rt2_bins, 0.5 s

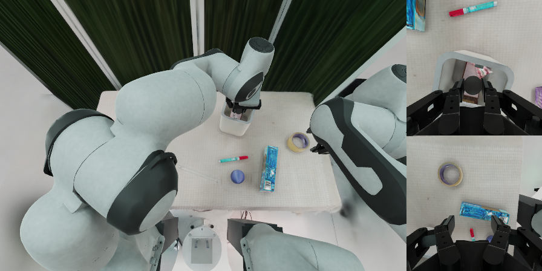R 351 -374 279, 0 0 -100, -100 0 0, 60. L 520 -141 192, -1 0 -100, 3 100 0, 27. Camera 109 2 873, 39 1 -92, 3 -100 0

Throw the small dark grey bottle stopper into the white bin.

0 128 128 128 128 128 128 74 127 128 114 128 128 128 254
